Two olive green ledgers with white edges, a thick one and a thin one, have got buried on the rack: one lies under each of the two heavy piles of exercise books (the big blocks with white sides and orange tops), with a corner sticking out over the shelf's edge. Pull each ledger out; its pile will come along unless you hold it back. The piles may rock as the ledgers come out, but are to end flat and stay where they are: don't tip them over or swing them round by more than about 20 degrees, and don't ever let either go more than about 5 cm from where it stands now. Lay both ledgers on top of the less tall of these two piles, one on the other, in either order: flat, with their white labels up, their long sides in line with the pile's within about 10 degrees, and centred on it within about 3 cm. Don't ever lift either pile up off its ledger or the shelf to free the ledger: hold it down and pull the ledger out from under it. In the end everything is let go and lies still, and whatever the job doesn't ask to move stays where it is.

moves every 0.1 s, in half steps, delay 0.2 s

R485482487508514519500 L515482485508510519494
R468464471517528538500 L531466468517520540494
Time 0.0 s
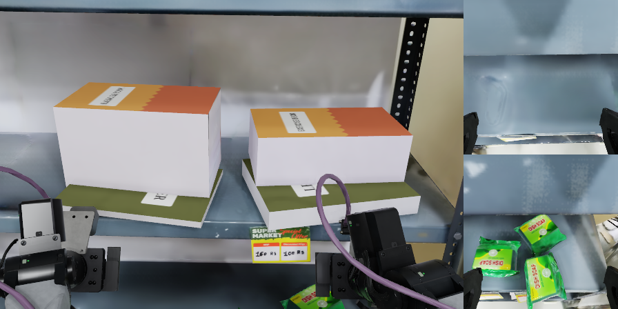C524 R552626407501554584600500499090 L439626411502556583600500498090

R459450460524540554493 L544450454523526558491
R469436457529550563493 L545444448529526567494
R483424458534560571493 L538448453526520572490
R489418461536562573500 L530454456524514574493
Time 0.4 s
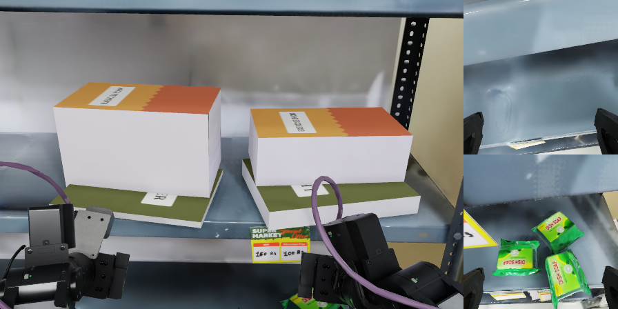C524 R542624402497550587598518493084 L447619405504545589596522485079

R494420471536562577495 L522456474522508576491
R497422484538562577500 L511452483524500578494
R494426498538558575494 L504446494526494578491
R488426503540552576500 L502434500532490579494
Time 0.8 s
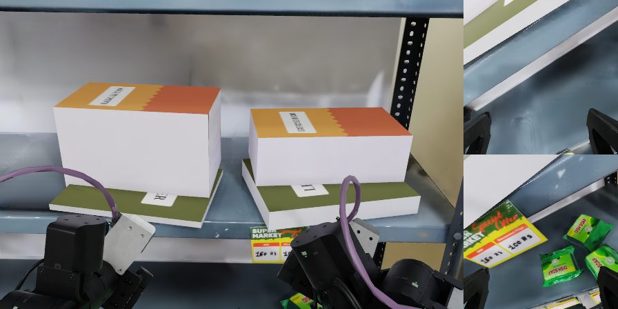C524 R534614396498538593585550481079 L458613399507536593581552474069

R486422505542548578494 L501424506534486577491
R480416504543542582500 L505416508536484575493
R476414504545536584495 L509412509536484575490
R474412502547532584500 L512408505536484573494
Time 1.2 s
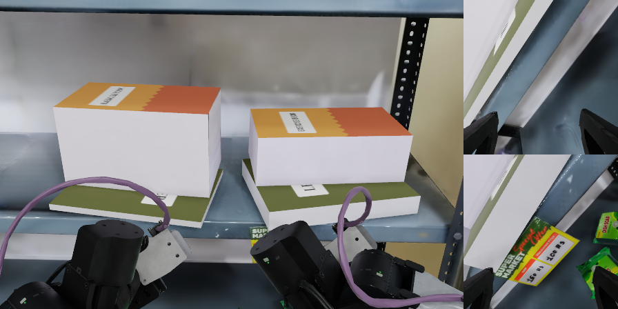C524 R527606397509523597555580476071 L466607398501525597546586477056

R472410502549528584494 L514410503532482571491
R468412501549526584500 L518414502530482571494
R482436498535520561500 L506436502522484550500
R496458498521516538500 L496458500514486527500
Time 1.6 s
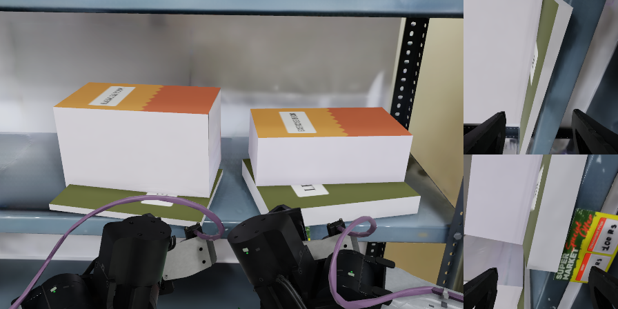C524 R520597398513509599523597489066 L471598398495510599514599491047

R506470497510510521500 L486472499509488509500
R508484495505508508500 L490480499506492501500
R504494496 L494488499504496498500
R502500496 L496492500
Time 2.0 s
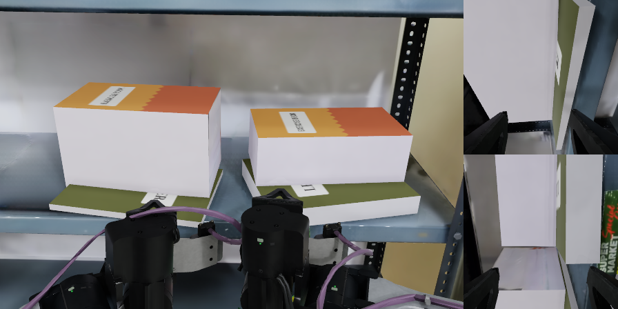C524 R519590398518500598500600500065 L472593399489502599497600498045

L498494500
hold
R498504500
hold
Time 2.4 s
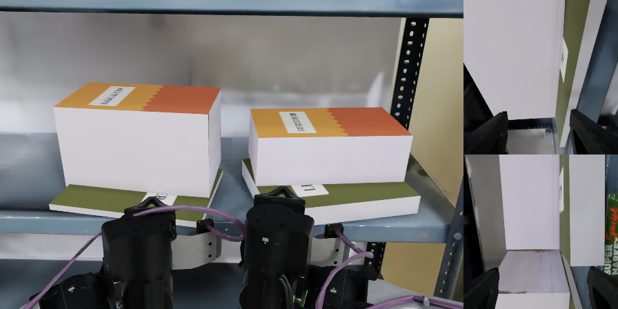C524 R519589398520499598500600501065 L471592399487501599497600499045

hold
hold
R501522508 L507522507
R507542515 L513542513
R510554521 L516554519500498500500
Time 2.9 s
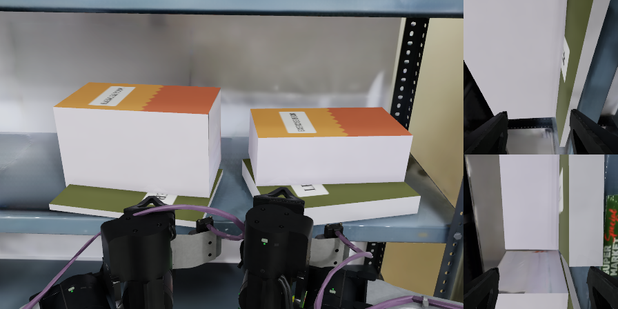C524 R519590398520499598501600500065 L471592399487500599498600499045

R516548523500498504500 L516550523
R520528530501498510500 L509530531503498492500
R519516536503496512500 L507520539505500492500
R517504542505496514500 L504504543505502492500
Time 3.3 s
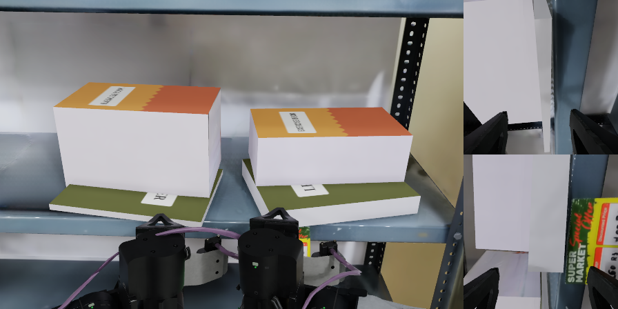C524 R520601401521501598508600498065 L473602402485502599495600497045

R510496543505496512500 L502498544505506492500
R509488541505494512500 L504492545502508494500
R504488543503494510500 L504492543502508496500
R499490530503494506460 L510490529502508496460
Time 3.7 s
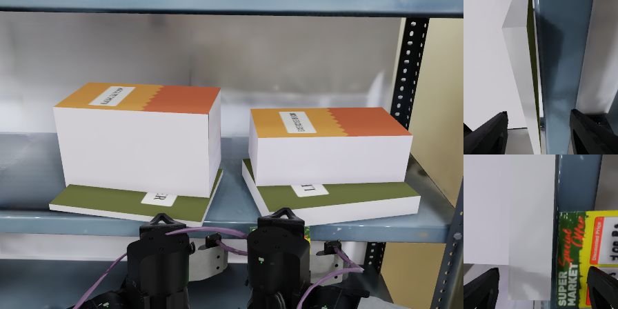C524 R523603407522501598505600498065 L472605409482502598496600497045

R496488520503494506460 L511484515504508494460
R495490510501496506460 L509486507502508496475
R497502508498496498467 L509502507498508502490
R497502508498496498467 L509502507498508504490
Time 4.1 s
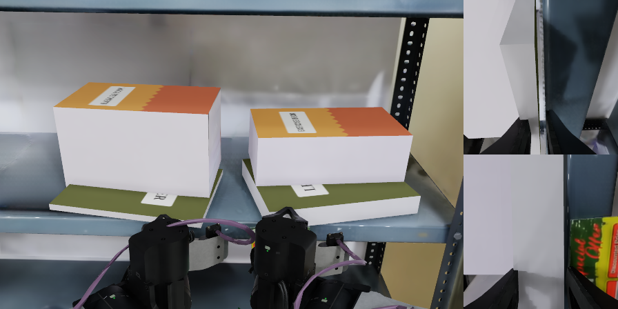C524 R523602410521500598501600500034 L473604412483501599498600499011

R497502508498498498467 L510502505498508504490
R496502502 L510502505498508504490
R494502496 L510502505498508504490
R495502490 L510502505498508504490
R493502485 L510502505498506504490
R494502479 L508502505498506504490
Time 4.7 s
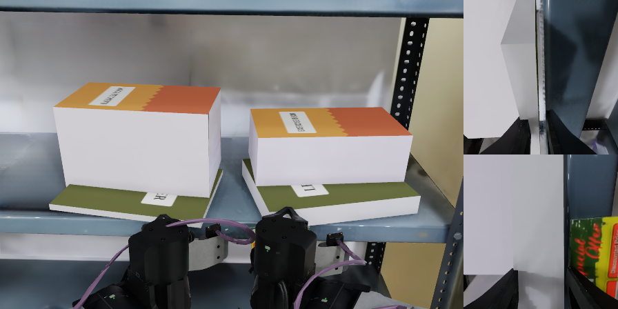C524 R523602410521500598501600500034 L473604412483501599499600499011

R494502475 L510502505498506504490
R493502469 L508502505498506504490
R491502465 L510502505498506504490
R491502459 L508502505498506504490
R490502457 L508502505498506504490
R490502457 L508502505498506504490
R490502457 L510502505498506504490
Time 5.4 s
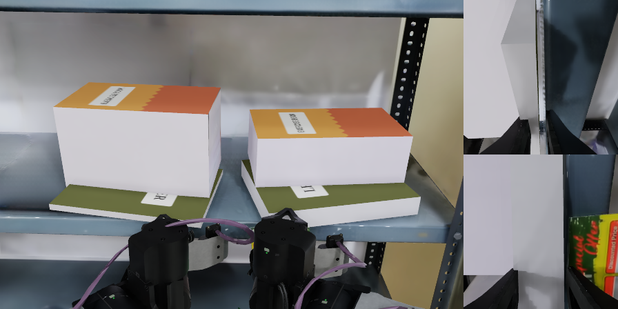C524 R523601409521500598500600500034 L473604412483501599499600499011

R492502457 L510502505498506504490
R492502457 L508502505498506504490
R493502463 L508502505498506504490
R493502463 L508502505498506504490
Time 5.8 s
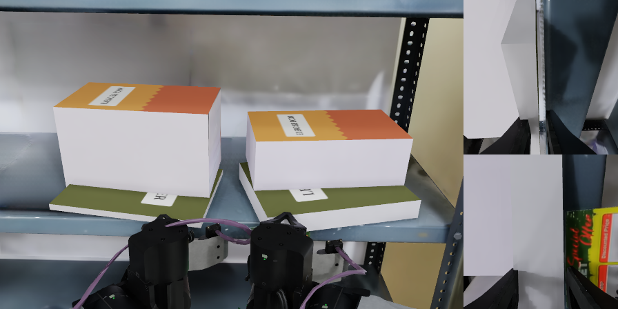C524 R522601406521500598500600500034 L473604412483501599499600499011

R493502461 L510502505498506504490
R491502459 L510502505498506504490
R492502457 L508502505498506504490
R493502463 L508500505498506504490
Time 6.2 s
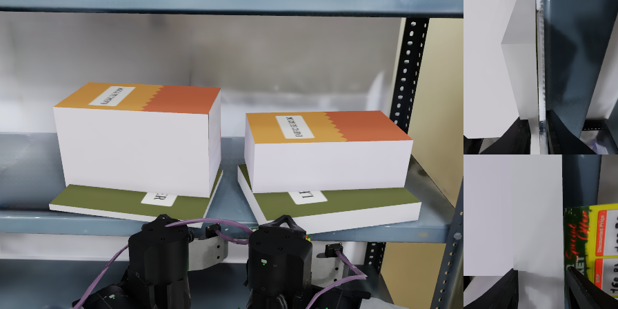C524 R522601403521500598500600500034 L473604412483501599499600499011

R495502469 L508502505498506504490
R496502476 L508502505498506504490
R496502478 L508502505498506504490
R496502478 L508502505498506504490
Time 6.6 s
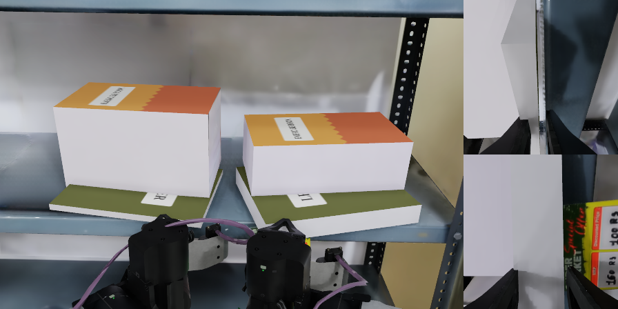C524 R521601401521500598500600500034 L473604412483501599499600499011

R496502478 L510502505498506504490
R496502476 L510502505498506504490
R496502478 L508502505498506504490
R496502478 L508502505498506504490
R496502478 L508502505498506504490
R496502476 L510502505498506504490
R496502476 L508502505498506504490
R496502478 L508502505498506504490
R496502478 L508502505498506504490
R496502478 L511502487498506504490
R496502478 L515502467498506504490
R496502476 L516502451498506504490
R496502476 L515502437498504504490
R496502478 L514502425498506504490
R496502478 L500500500500500500490
R496502478 L500500500
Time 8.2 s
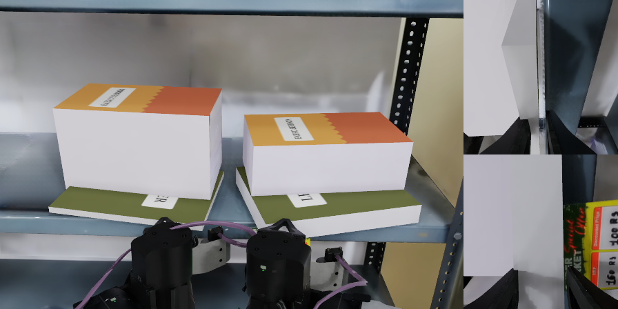C524 R521601401521500598500600500034 L473604410482501598499600499011

R496502476 L498498518
R496502478 L501498514
R496502478 L506496497500508502490
R496502478 L506490476500512502490
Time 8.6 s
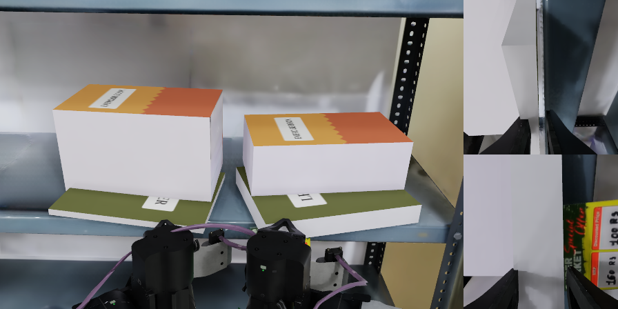C524 R521601401521500598500600500034 L474604408482501598499600499011

R496502478 L509492463500512502490
R496502478 L512496451500510504490
R496502476 L510496451500508504490
R496502476 L500500500500500500490
R496502478 L500500500500500500490
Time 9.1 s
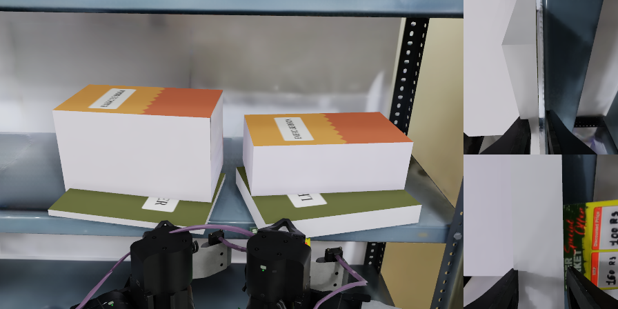C524 R521601401521500598500600500034 L474604408482501598499600499011

R496502478 L502496498
R496502478 L500496498
R496502478 L509498485500508504490
R496502478 L512498471498512506490
R496502478 L512498457498510506490
R496502478 L513498443498510506490
R496502476 L500500500500500500490
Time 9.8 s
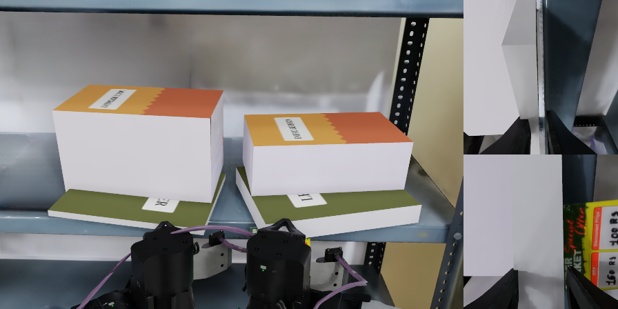C524 R521601401521500598500600500034 L474604407482501598499600499011

R496502478 L500500500500500500490
R496502478 L503494488
R496502478 L500494498
R496502478
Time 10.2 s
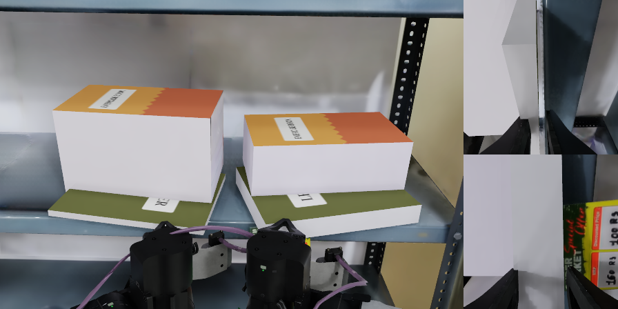C524 R521601401521500598500600500034 L474604407482501598499600499011

R496502478 L503498486500502502490
R496502476 L507496468500506504490
R496502478 L508498456498506506490
R496502478 L511498445498506506490
R496502478 L508498449498506504490
R496502478 L500500500500500500490
R496502476 L500500500500500500490
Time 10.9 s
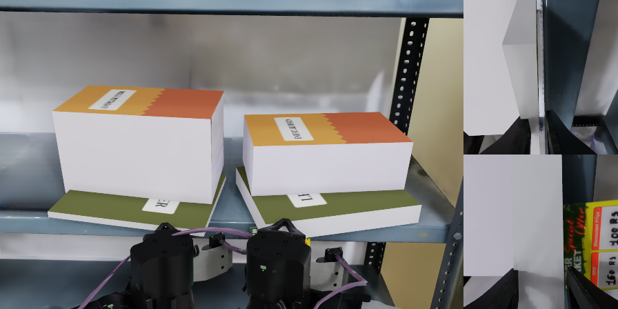C524 R521601401521500598500600500034 L474604406482501598499600499011

R496502478 L500500504
R496502478
R496502478 L508498481500508502490
R496502478 L512498457498512506490
R496502478 L507498460498510506490
R496502476 L507498462498510506490
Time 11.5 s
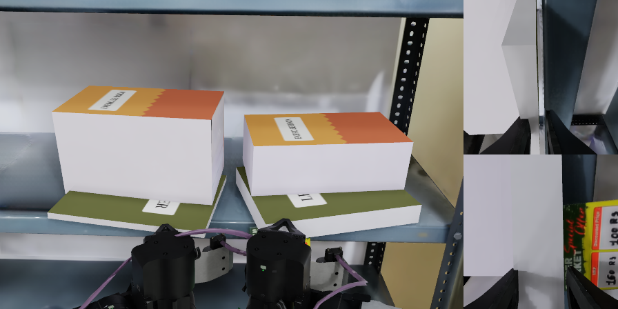C524 R521601401521500598500600500034 L474604405482501598499600499011

R496502478 L500500500500500500490
R496502478 L500500500500500500490
R496502478
R496502478 L502498498
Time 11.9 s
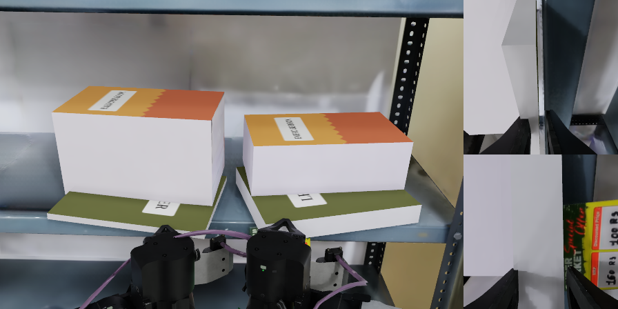C524 R521601401521500598500600500034 L475604404482501598499600499011

R496502478498496496531 L504498498500502500534
R496502478498496496531 L504500498500502500534
R496502478498496496527 L502498498500502500526
R509496487
R513494491502504504500
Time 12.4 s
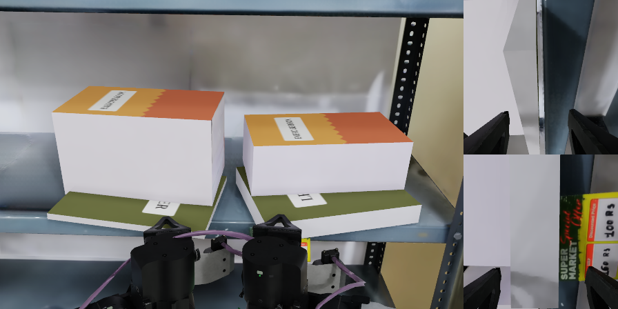C524 R519603399517501598504600499063 L475604405484501599499600499043

R510494495501504506500
R506498497
R522500498 L475500486500500500500
R542500498502498502500 L454500472500504502500
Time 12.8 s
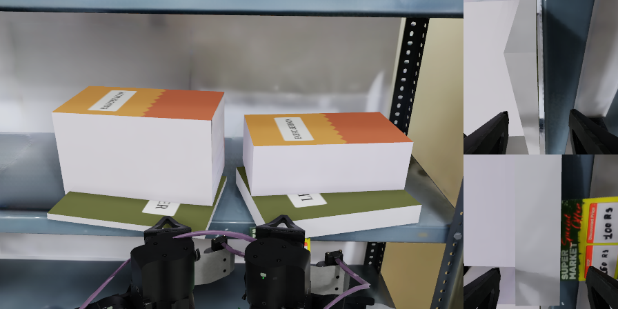C524 R521602398519500598503600499063 L475604405484501599499600499044

R561500487502494502500 L437500461500506502500
R564498477500490500500 L433504456498508504500
R541458485500492496500 L458468474499508510500
R516424495501492492500 L483430491499506512500
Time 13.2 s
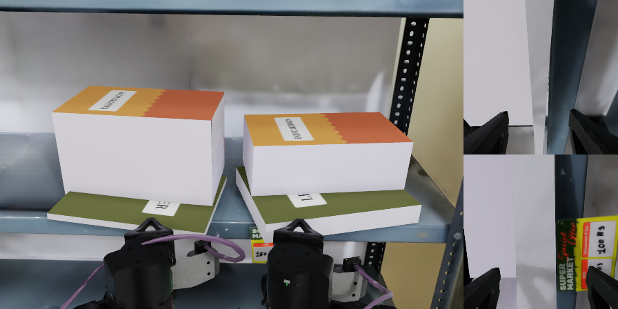C524 R530601395518500598498600501063 L466601398486498599503600502044

R501396508503492488500 L500406520503508512500
R497384516503490488500 L501398538505510506500
R509408541505488488500 L500436568505514506500
R517432566505486488500 L511464587505522506500
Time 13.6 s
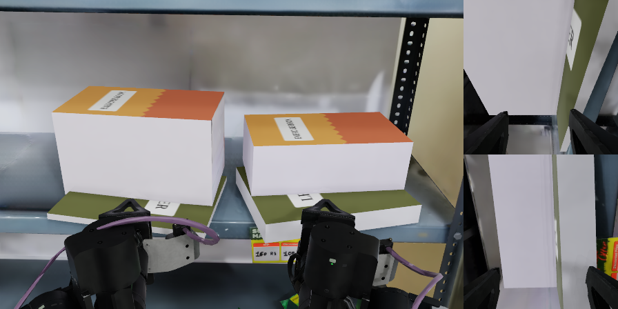C524 R534587394517498599496600503063 L462588400486496599500600504044

R517466586503482486500 L521482606505528506500
R504480593503476488500 L530478615510534501500
R494484600503470490500 L533466581512532495500
R491482604504466496500 L529456541517528493500
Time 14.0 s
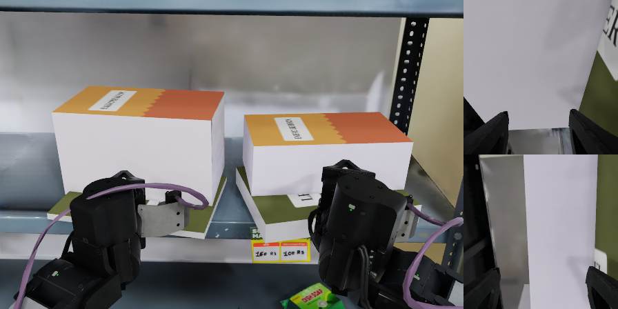C524 R543579404520495598499600505063 L458588414486499599495600501044

R484478577506468501500 L523450508519520492500
R474474546506470502500 L512452501519512492500
R468472525508474505500 L502458504515506491500
R483462517511482507500 L497462508513504493500
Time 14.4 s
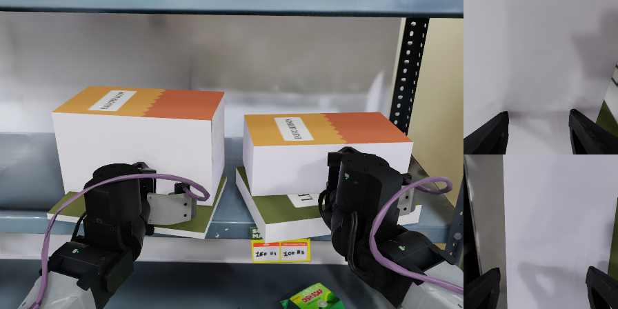C524 R545583420513499599505600500063 L463589423497499600494600500044

R494466520510490505500 L497464512513502493500
R498470522510492505500 L495460512515502491500
R498468522510494505500 L493458511515500491500
R500464520511494507500 L493456515515500491500
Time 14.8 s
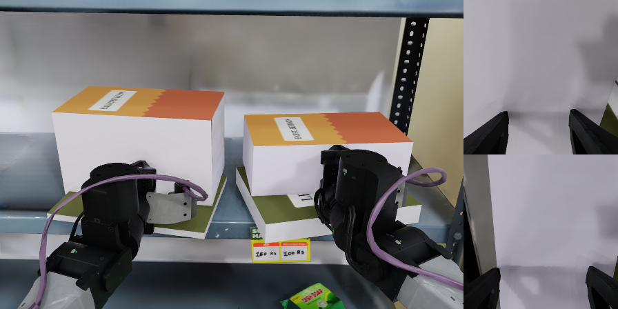C524 R543583422508499600504600500063 L463589423499499600494600501044

R500464526511496507500 L492456519515498491500
R504458528513498507500 L492456523515498491500
R505458531513498507500 L490456527517496491500
R505458537515500507500 L489456531517496491500
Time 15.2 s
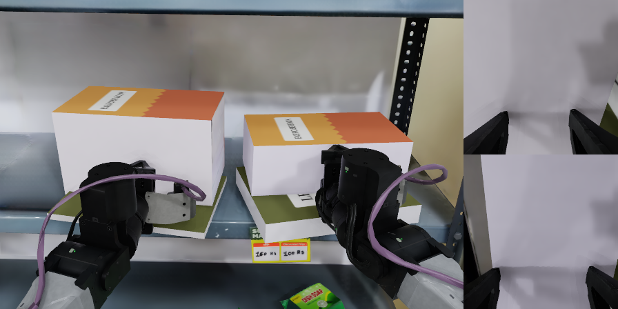C524 R544583423505500600504600500063 L463589423501500600494600500044

R505460537515500507500 L491456533517496491500
R503462538515500507500 L491458537517496491500
R503464540513498507500 L491458539517494491500
R502464542513498507500 L489460541517494491500
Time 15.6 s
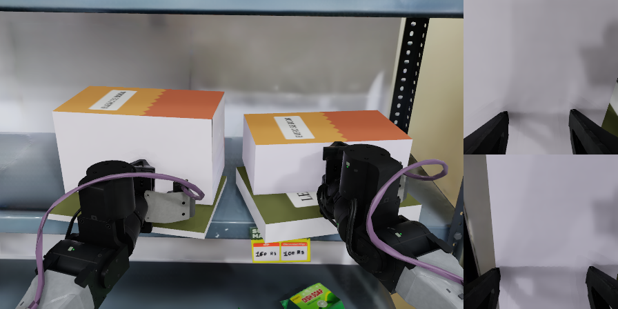C524 R545582425506500600504600500063 L463588424503500600495600500044

R502466542514498505500 L487460541517492491500
R500468542514498505500 L484460543517492491500
R498468542514498505500 L482462543517490491500
R498470544514496505500 L480462544519490492500
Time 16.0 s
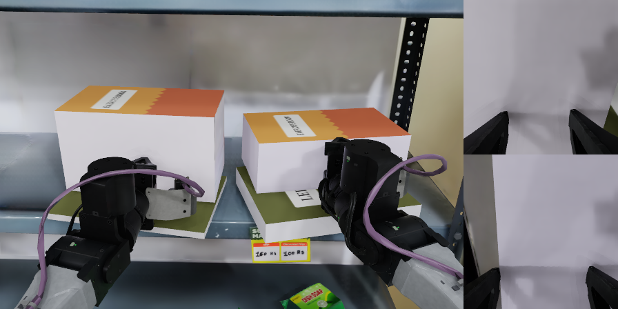C524 R546581428506499600503600500063 L464588425504500600495600500044

R498470546514496505500 L478462544519488492500
R498470546514496505500 L478462544519488494500
R498470546514496505500 L476462546517488493500
R496470546514496505500 L474464546517486493500
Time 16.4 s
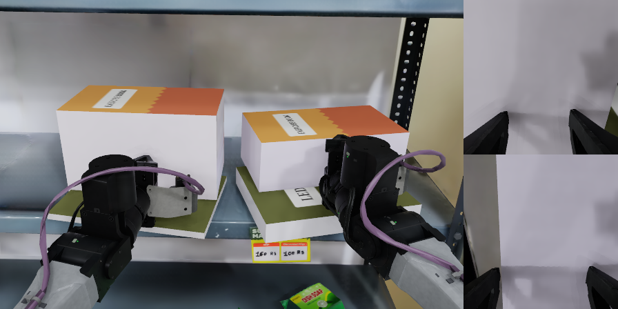C524 R547581430507500600503600500063 L464588427506500600496600500044

R496472546514494505500 L472464548519486494500
R496472548514494505500 L472464548519486494500
R492472542514494505500 L470466548519484494500
R491472535514494505500 L470466550517484493500
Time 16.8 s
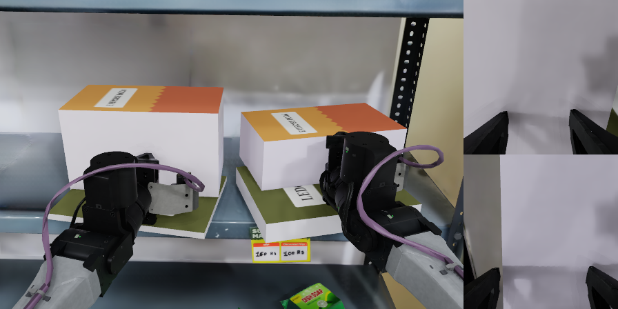C524 R548581433508500600503600500063 L465588429507501600496600500044

R493476489512486505500 L470466550519484494500
R494480447510476505500 L470466552519484494500
R493490413506468504500 L468468551517484493500
R496484381504466504500 L468476551514484495500
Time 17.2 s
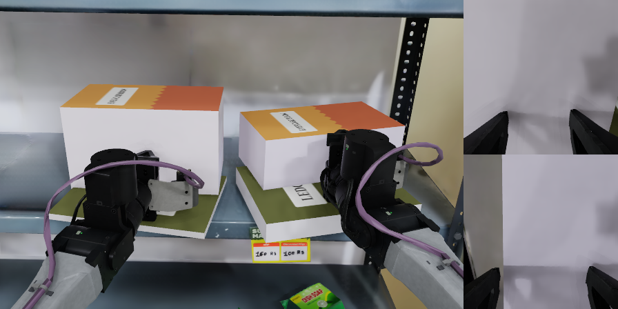C524 R548581434507500600503600500063 L465586430507499600496600501044

R499482371502468504500 L468490549508484497500
R496498377498468502500 L470492544508486497500
R493526395490468499500 L473492540506486497500
R492544407486470497500 L472492542506486497500
